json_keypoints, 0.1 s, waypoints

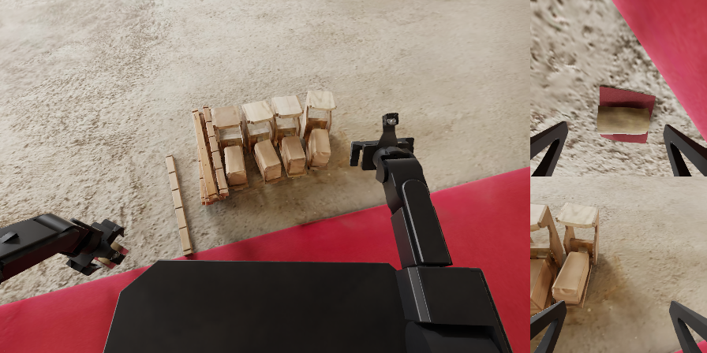R 610 -272 249, 84 -7 -54, 0 -99 14, 99. L 361 477 43, 2 1 -100, -92 40 -1, 92. Base. Camera 217 23 762, 49 0 -87, 1 -100 1
{"right": {"points": [508.7, -262.6, 313.4, 609.4, -212.6, 240.4, 609.8, -330.5, 257.5]}, "left": {"points": [358.7, 475.6, 162.8, 309.1, 499.2, 42.3, 412.2, 454.6, 43.4]}, "base": [0.0, 0.0, 0.000]}

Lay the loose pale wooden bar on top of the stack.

{"right": {"points": [509.0, -261.8, 313.4, 609.8, -212.4, 240.4, 609.9, -330.2, 257.9]}, "left": {"points": [375.8, 453.1, 192.7, 334.3, 489.2, 72.0, 427.5, 425.0, 73.8]}, "base": [0.0, 0.0, 0.001]}
